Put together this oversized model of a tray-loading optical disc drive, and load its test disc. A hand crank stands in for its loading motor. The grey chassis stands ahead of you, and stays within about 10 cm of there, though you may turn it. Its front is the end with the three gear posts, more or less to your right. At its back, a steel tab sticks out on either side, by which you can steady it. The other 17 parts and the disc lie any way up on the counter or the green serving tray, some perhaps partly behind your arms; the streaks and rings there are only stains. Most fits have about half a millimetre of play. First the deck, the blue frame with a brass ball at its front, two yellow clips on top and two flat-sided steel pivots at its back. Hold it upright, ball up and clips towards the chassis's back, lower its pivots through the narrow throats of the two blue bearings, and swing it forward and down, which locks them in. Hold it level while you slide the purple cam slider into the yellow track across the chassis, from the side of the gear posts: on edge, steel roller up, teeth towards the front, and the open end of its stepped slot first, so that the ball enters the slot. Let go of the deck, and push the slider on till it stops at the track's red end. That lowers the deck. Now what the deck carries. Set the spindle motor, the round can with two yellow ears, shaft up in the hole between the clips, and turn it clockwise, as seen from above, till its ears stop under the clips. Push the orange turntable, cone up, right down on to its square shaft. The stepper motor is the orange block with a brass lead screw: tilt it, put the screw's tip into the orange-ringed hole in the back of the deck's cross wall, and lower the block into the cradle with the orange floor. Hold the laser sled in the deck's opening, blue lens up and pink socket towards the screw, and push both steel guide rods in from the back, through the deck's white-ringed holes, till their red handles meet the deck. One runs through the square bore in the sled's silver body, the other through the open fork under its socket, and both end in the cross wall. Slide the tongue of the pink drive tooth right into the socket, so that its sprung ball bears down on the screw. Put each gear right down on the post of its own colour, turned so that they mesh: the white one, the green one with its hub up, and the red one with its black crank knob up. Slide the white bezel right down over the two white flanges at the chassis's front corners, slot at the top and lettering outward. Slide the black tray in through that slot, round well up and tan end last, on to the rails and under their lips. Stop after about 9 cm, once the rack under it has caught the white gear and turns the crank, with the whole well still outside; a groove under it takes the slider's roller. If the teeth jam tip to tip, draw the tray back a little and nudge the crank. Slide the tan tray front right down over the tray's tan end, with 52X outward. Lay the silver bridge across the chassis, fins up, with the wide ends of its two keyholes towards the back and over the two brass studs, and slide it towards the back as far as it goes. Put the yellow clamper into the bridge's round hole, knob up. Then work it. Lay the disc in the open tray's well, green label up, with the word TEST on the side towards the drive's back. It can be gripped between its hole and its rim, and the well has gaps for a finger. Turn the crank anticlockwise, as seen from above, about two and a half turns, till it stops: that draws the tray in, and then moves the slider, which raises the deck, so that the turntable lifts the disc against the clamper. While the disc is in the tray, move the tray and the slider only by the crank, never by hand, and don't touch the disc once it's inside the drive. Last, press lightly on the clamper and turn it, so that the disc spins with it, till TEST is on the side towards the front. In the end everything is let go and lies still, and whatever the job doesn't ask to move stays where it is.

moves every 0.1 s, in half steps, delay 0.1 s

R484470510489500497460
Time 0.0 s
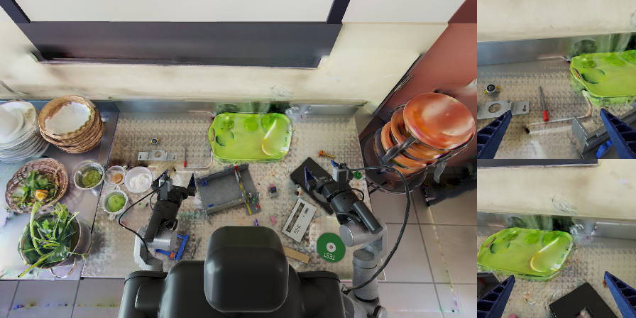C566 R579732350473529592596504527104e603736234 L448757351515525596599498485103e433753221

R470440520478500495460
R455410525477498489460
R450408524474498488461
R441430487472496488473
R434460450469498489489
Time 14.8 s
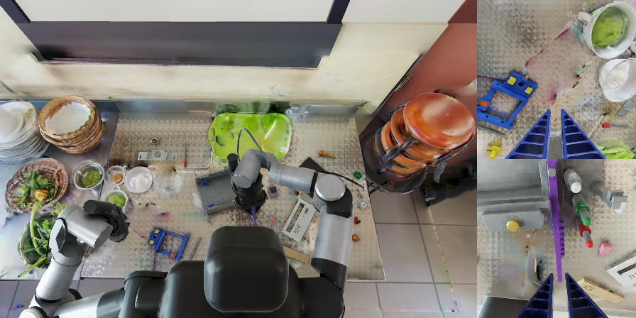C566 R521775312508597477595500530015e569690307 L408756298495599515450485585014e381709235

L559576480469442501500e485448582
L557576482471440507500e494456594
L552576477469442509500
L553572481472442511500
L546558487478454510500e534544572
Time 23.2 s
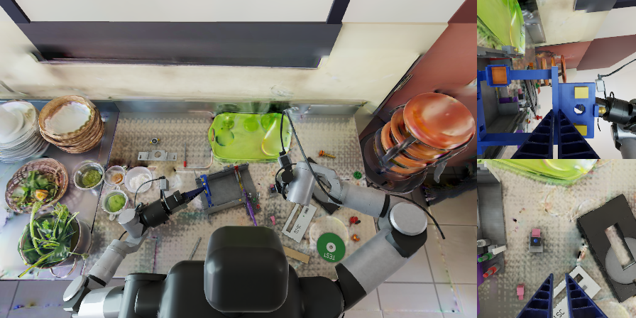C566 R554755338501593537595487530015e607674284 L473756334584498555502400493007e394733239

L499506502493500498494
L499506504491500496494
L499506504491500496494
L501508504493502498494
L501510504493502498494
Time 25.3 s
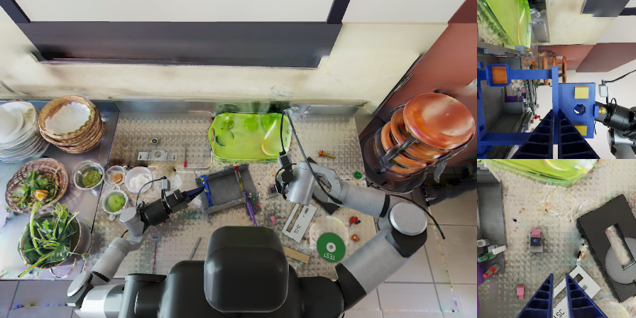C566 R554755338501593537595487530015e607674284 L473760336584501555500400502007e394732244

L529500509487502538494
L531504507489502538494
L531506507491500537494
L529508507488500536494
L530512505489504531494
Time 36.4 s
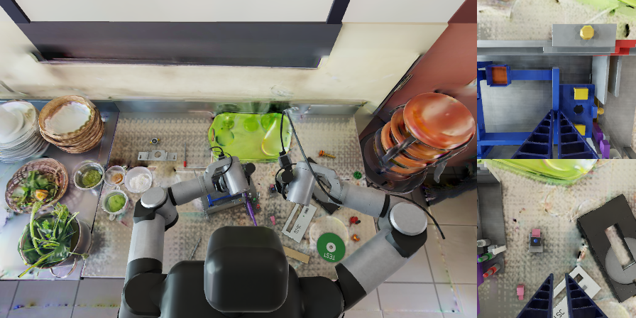C566 R554755338501593537595487530015e607674284 L496785344491597522594501534007e444713302

R450500428496498517485 L499500496
R433500403495496524500 L499500496
R427498394494496526500 L499500496
R429514396492494527500 L499500496
R434530405492494527500 L499500496
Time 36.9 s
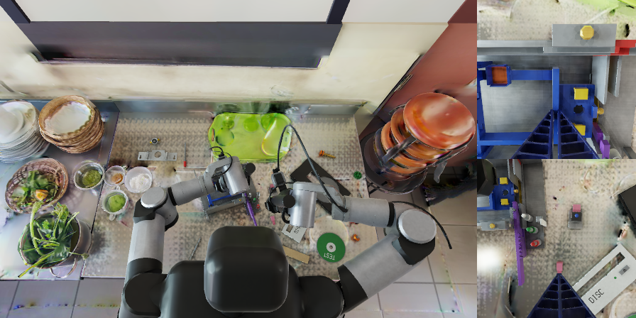C566 R540755317483593533595506530000e611674280 L496785344491597522594501534007e444713303

R450570422492496525500e518560488 L499500496
R462604435490496525500e521584483 L499500496
R466614436488498526500 L499500496
R471614439487498524500 L499500496
R483580465491498513500 L499500496
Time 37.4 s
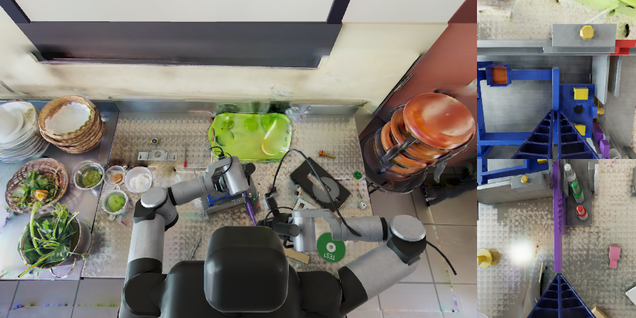C566 R527776301460587527589531533000e615688276 L496784344491597522594501534007e444713303

R497546488495500503500 L499500496
R499516502 L499500496
R502506500 L499500496
L499500496
L499500496
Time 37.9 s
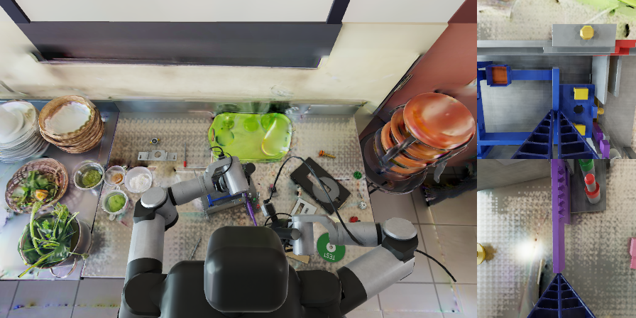C566 R525784298456587524588535533000e615696275 L496784344491597522594501534007e444713303

L499500496
L499500496
L499500496
L499500496
R497502505 L499500496
R496502509 L499500496
R495500514 L499500496
R497498511 L499500496
R497498511 L499500496
R495498514 L499500496
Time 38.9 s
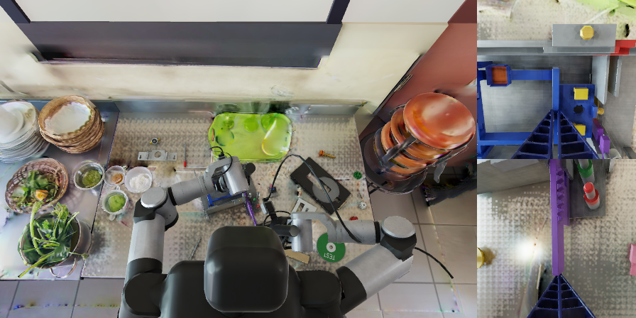C566 R525785300456587524588535532000e614696276 L496784344491597522594501534007e444713303

R494498516 L499500496
R495498514 L499500496
R495498514 L499500496
R493498514 L499502496
R494498516 L499500496
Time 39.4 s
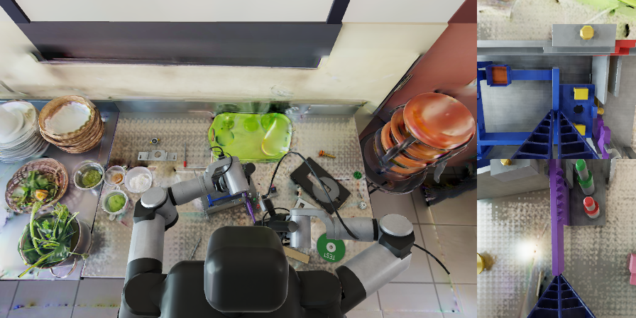C566 R524785303456587524588535532000e613696277 L496784344491597522594501534007e444713303

R495500514 L499500496
R495498514 L499500496
R493498514 L499502496
R495498520 L499502496
R495496522 L499502494
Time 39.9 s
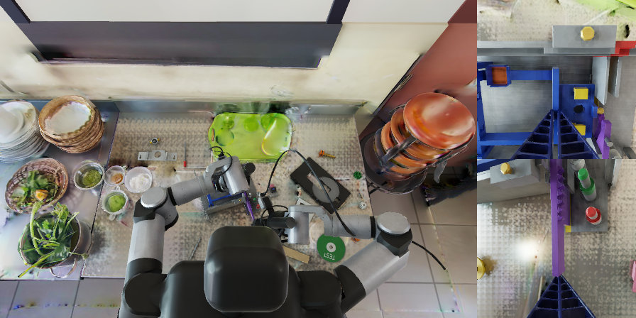C566 R522785304456587522588536532000e612696279 L496784344491597523594501534007e444713303

R500500500500500500500 L499502494
R500500500 L499502494
L499502494
L499502494
L499502494
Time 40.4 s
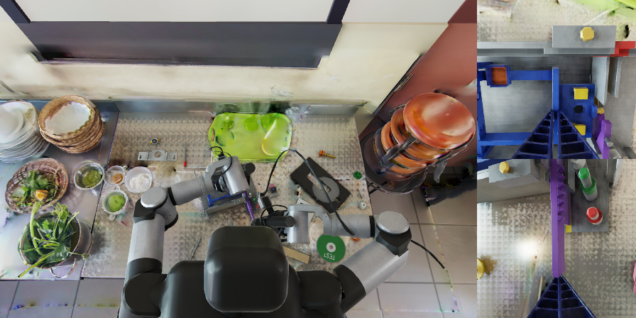C566 R522786304456587522588536532000e612697279 L496784344491597523594501534007e444713303

R500496502 L499502494
R501494504504502501500 L499502494
R499494506 L499502494
R498494509504500501500 L499502494
R496494515 L499502494
R495494520 L499502494
R494494524 L499502494
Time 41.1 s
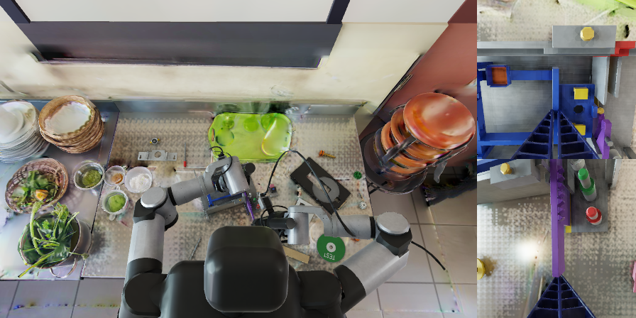C566 R522785304456587523588536532000e612697279 L496784344491597523594501534007e444713303

R493492529 L499502494
R500500500500500500500 L499502494
R500500500 L501502494
L501502494
L501502494
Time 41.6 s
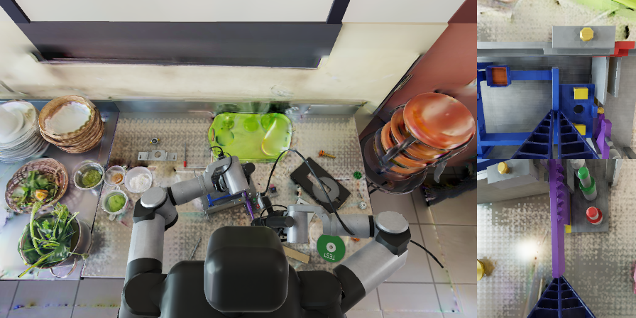C566 R522786305457587522588536531000e611697280 L496784344491597523594501534007e444713303

L501502494
R499496502 L501502494
R501492504504500501500 L501502494
R501492506 L501502494
R500492508504498499500 L501502494
R497494513 L501502494
R494494518 L501502494
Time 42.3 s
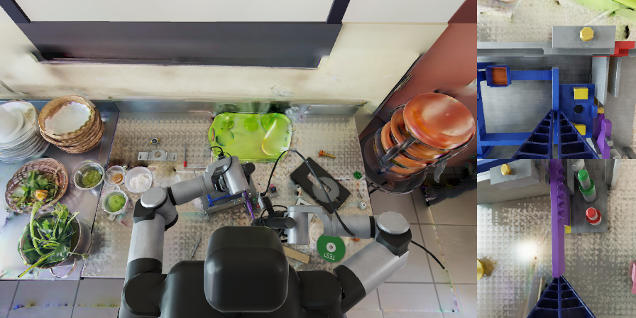C566 R522785305457587523588535532000e612697279 L496784344491597523594501534007e444713303

R495496524 L501502494
R494494528 L501502494
R500500500500500500500 L501502494
R500500500 L502502491
L502502491
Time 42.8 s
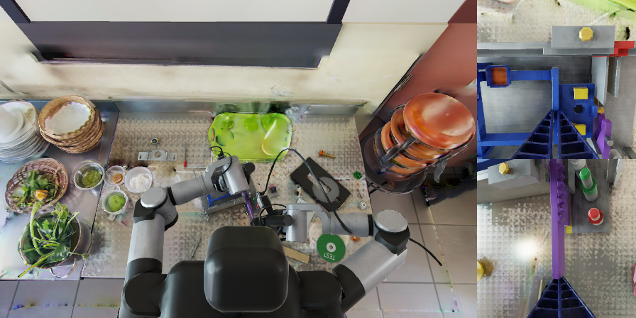C566 R522786305457588522588535532000e611697280 L496784344491597523594501535007e444713303

L502502491
L502502491
R501496504 L502502491
R503494503502500501500 L502502491
R504494507 L502502491
R502494508504500501500 L502502493
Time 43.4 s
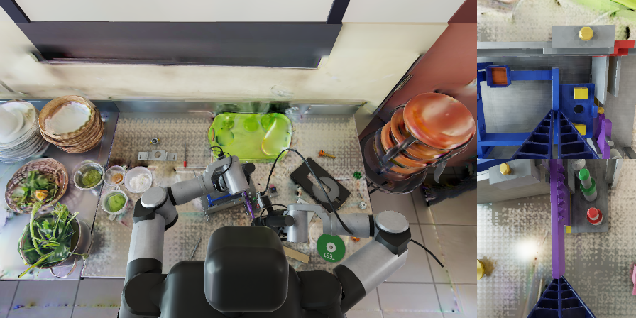C566 R522785305457587522588535532000e611696280 L496784344490597523594501535007e444713303

R499494513 L502502493
R498496519 L502502493
R497496521 L502502491
R496494526 L502502491
R495492530 L502502491
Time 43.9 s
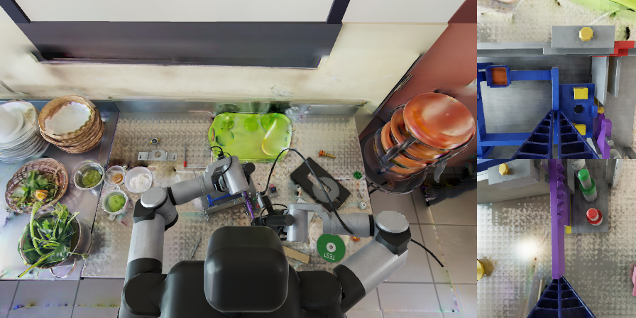C566 R522786305457588521588536532000e611696280 L496784345490597523594501535007e444713303

R500500500500500500500 L502502491
R500500500 L504502491
L504502491
L504502491
L504502491
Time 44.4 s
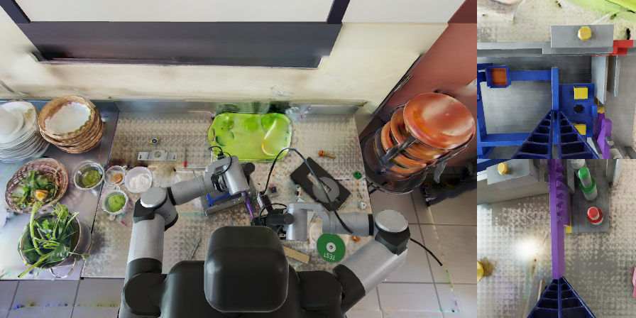C566 R522786306457588521588536532000e611696280 L495784345490597523594501535007e444713303

R501496504 L504502491
R503496505502500501500 L504502491
R505494505504498501500 L504502491
R503494505 L504502491
R502494508504500501500 L504502491
R501494512 L504502491
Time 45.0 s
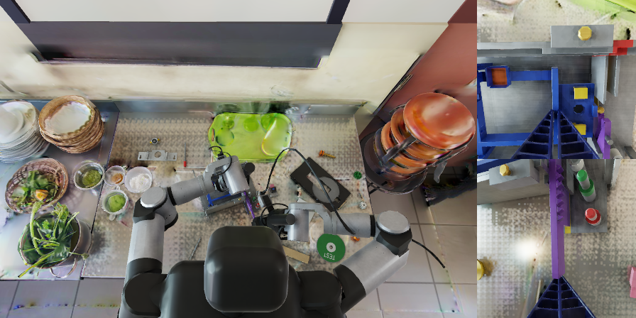C566 R523785306456587522587536533000e611696280 L495784345490597523594501535007e444713303

R500496516 L504502491
R497496521 L504502491
R495494524 L504502491
R496494528 L504502491
R500500500500500500500 L504502491
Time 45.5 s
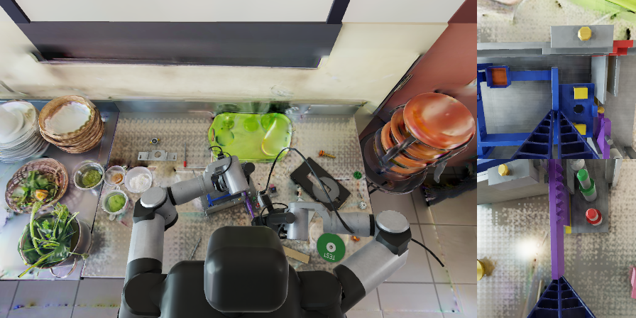C566 R522786306456587521587536533000e611696280 L495784345490597523594501535007e444713303

R500500500 L503502489
L505502488
L506502490
L504502491
R500498502 L504500491497502497494
R500498500 L502498493499500496494
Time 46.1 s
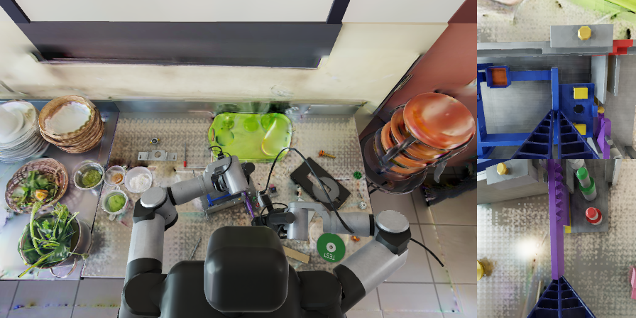C566 R522786306456587521587536533000e611696280 L495784345491597523594501535007e443713303

L501498496501500496494
L501498496
Le491488504
Le493488504
hold
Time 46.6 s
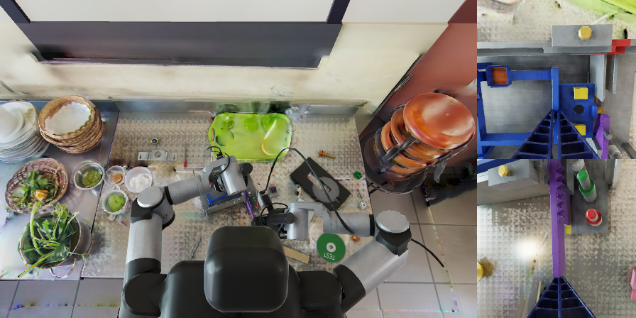C566 R522786306456587522587536533000e611696280 L495784345493597524594499535007e442712303

hold
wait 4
R499500504
R498498511
R497498513502498500500
R496496517
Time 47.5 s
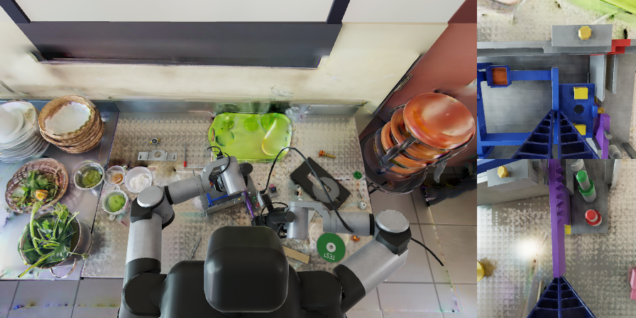C566 R522785307456587521587536533000e611696280 L495783345493597524594499535007e442712303

R496496519504500501500 L501502496
R496496519506500501500 L501502496
R497496515 L501502496
R497498515504498499500 L501502496
R496496517 L501502496
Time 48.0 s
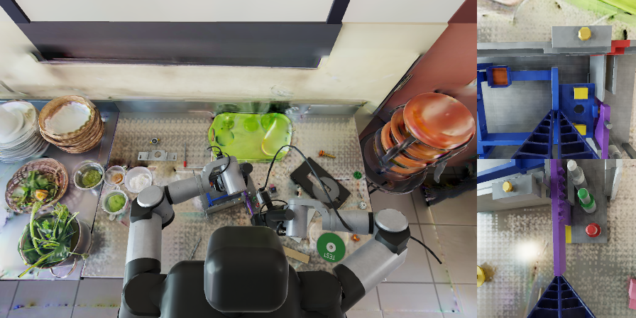C566 R521785310456587523587535534000e610696281 L495783345493597524594499535007e441712303

R498498511 L501502496
R501500504 L501502496
L501502496
L501502496
L501502496
L501502496
L501502496
L501502496
L501502496500500498514
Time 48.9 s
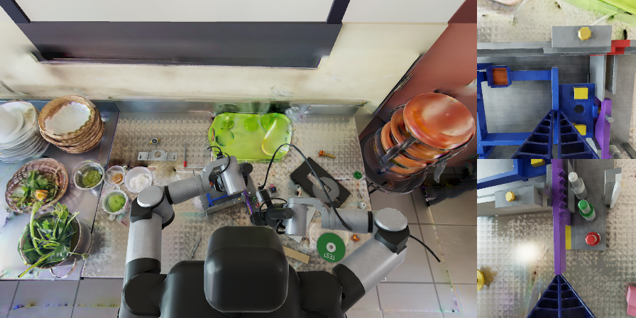C566 R521784311456587524587535535000e610696282 L495783345493597524594499535007e441712303

L501502496500500498509
L500500500500500498505
L501496504
L503496503
L503496503
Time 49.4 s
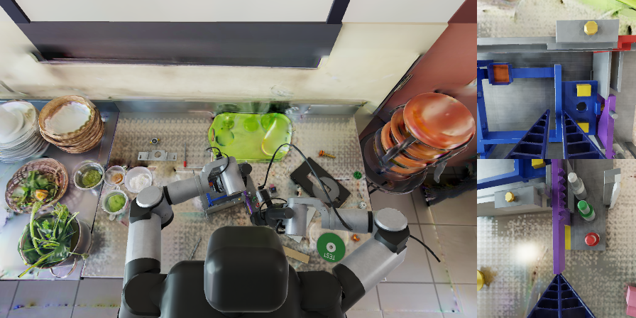C566 R521784311456587524587535535000e610696282 L495784344493597523594499535015e440711303

L504480499
L505464497
L495450495
L482446494
L449448492e439454504
L420450491e412446494
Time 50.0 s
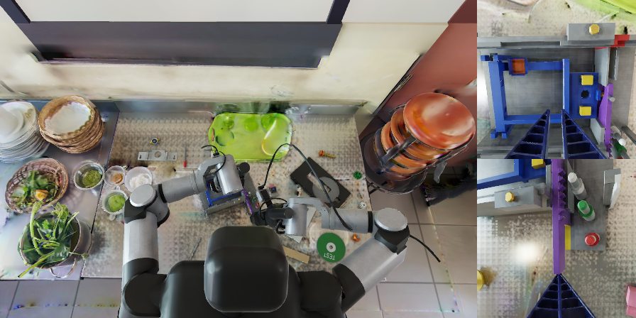C566 R521784311456587524587535535000e610696282 L491775341493597522594499535015e435708303

L400452493
L404454486
L400454487
L398454488e409446456
L401456489e415442448
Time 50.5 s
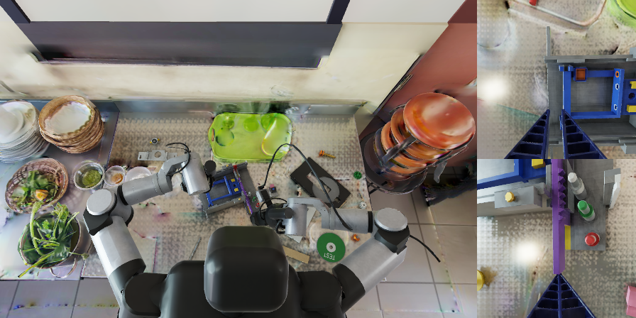C566 R521784311456587524587535535000e610696282 L465764337493597522594498535015e411697297

L403456491
L426464493
L448472496
L475484500
L495494503
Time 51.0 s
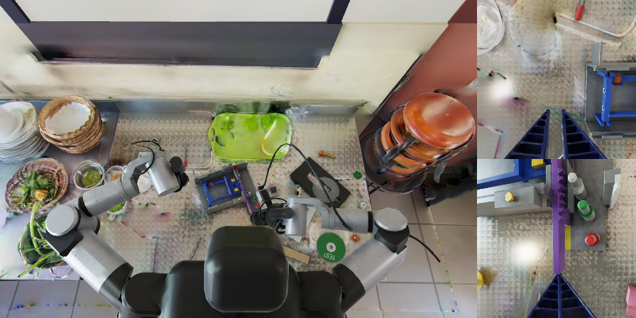C566 R521784311456587524587535535000e610696282 L444755334493597523593499535015e395687285

L505498503
L503496503
L503496503
L503496503
L503496503
L503496505
L503498503
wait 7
R497500505
R495500512
R495500514
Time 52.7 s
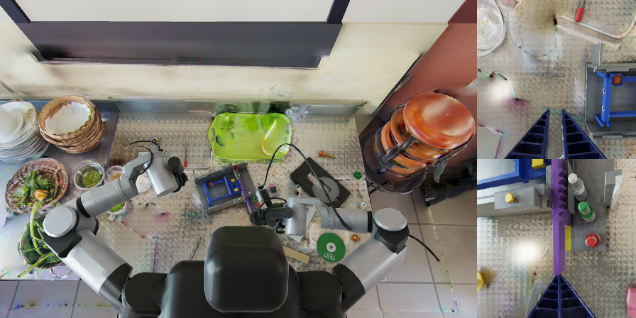C566 R521784312456587523587535535000e610696282 L444755334494597523594498535015e395686285

R497498511
R497498511
R495498514
R496498515
R495498512
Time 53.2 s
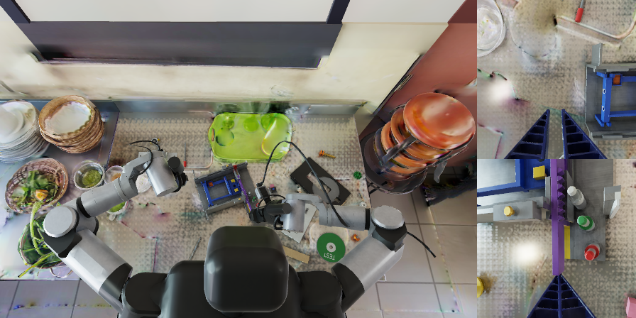C566 R520785315456587523587535535000e608696284 L444755334494597523594498535015e395686285

R495498512
R495498514
R496498515
R495498512
R495496512
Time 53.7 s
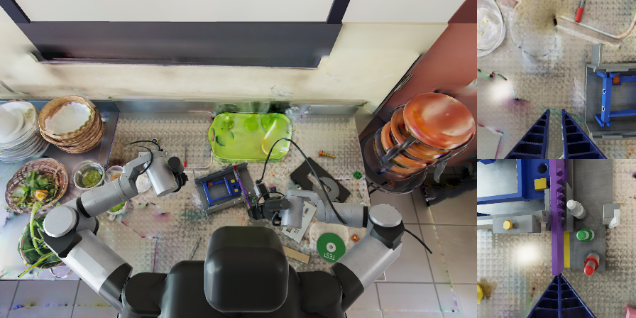C566 R519785318456587523587535535000e607696285 L444755334494597523594498535015e395686285

R495496514
R494498516
R495498512
R495498512
R495498514
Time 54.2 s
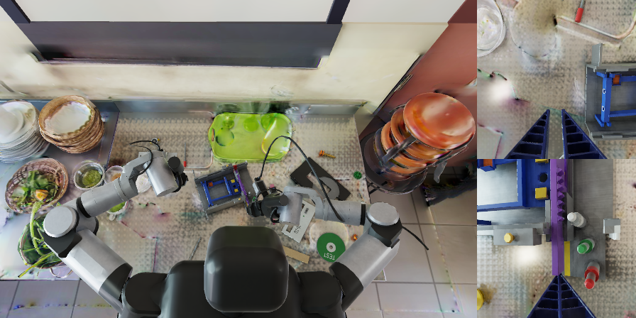C566 R518785320456587523587535535000e605696287 L444755334494597523594498535015e395686285

R496496515
R495496512
R495496514
R496498517
R498498517
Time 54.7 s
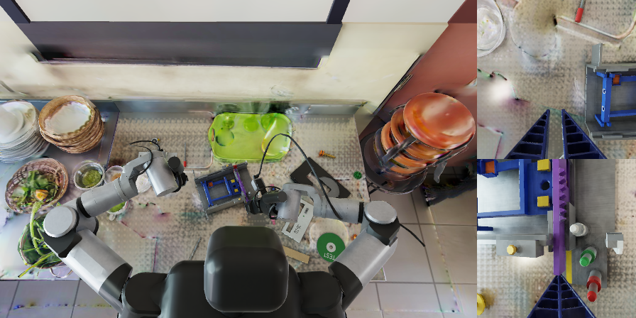C566 R517785323456587523587535535000e604697288 L444755334494597523594498535015e395686285

R500498516
R500500500500500500500
hold
hold
hold
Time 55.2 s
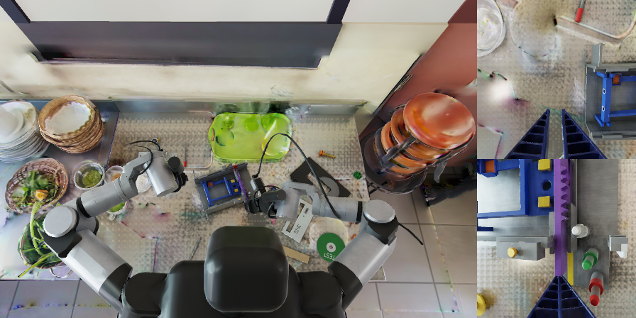C566 R516785323456587522587535535000e604697288 L444755334494597523594498535015e395687285

hold
R501488496 L483514531510500506536
R504478491 L465530560521498511536
R518458481 L451546571524496515522
R533442474 L447550581527498516505
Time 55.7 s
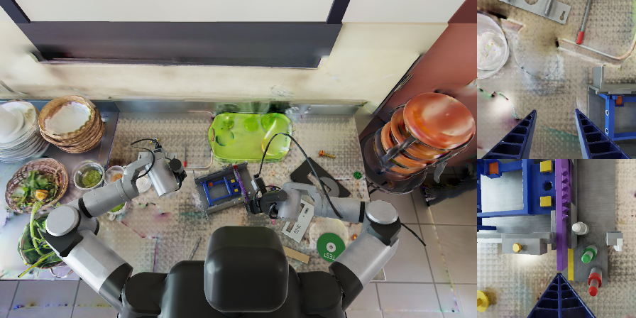C566 R518780321456587522587535535000e606694287 L439759346487592537594499535050e395690285

R532446478 L446552583529498518500
R524458482 L446554581529496518500
R512478489 L446554581527496516500
R501494496 L444554582527496516500
L442554582529496516500
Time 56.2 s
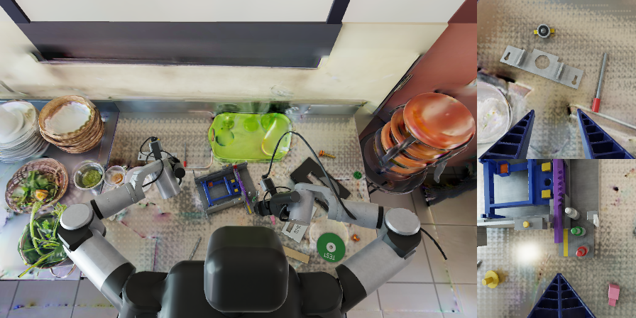C566 R524772318456587523587535535000e611686281 L427770368474576560593502537050e398698286

L441556580529496516500
L439554581527494518500
L441554580527494518500
L451542561522496513500e542560504
L456534539513496511500e533546500
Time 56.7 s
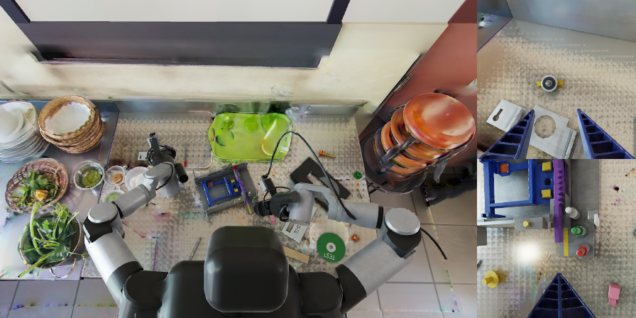C566 R524772317456587523587535535000e611686281 L415781391464552577592505540050e406712289

L474518519505496505500
L488508501
L493502498
L495504497
L495504497
L495504497
L496504499
L496502499
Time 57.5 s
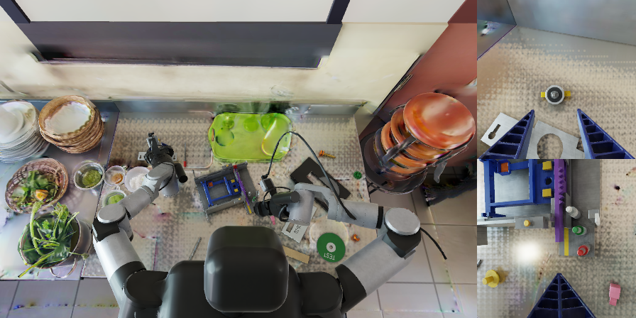C566 R524772317456587522587535535000e611686281 L410784395461548579591506541050e410718289

hold
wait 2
L497504503503500497500
L496508507505500497500
L492512508505500497500
L493508506
